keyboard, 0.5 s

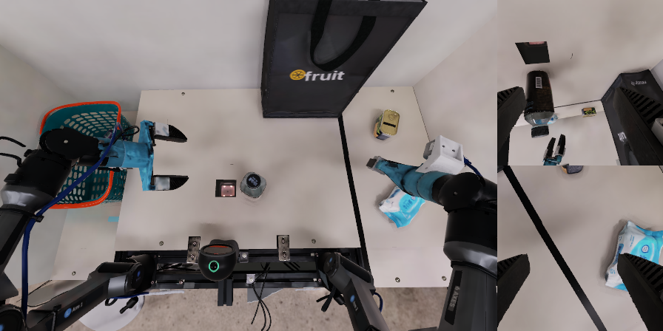R 385 510 133, 21 90 39, 88 0 -48, 93. L -182 505 178, 59 78 22, -8 -21 97, 93. Camera 812, 0 95 30, 100 0 0

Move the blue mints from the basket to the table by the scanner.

R> a62 r15 w25 i5 q12 l2 L> a67 f9 w19 i3 q2 j10
